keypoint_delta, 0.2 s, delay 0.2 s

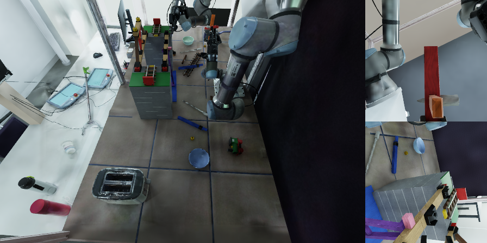R -77 561 1188, -21 45 -87, -25 -88 -40, 26. L 213 512 1116, 1 -66 75, -92 -31 -26, 20. Camera 1019, 1 82 57, 100 -1 0

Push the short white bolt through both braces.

R419514514477508514456513522 L500500500518506505482494495
